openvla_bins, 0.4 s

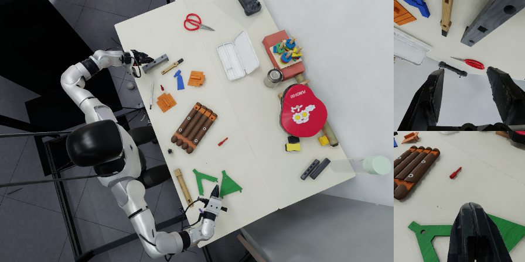R 81 232 892, 28 -80 53, 95 30 -5, 0. L -225 -344 1020, 66 -25 71, -70 -54 46, 46. Camera 1040, 0 -19 -98

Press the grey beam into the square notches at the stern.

128 128 128 128 128 128 0 123 134 139 156 105 164 148
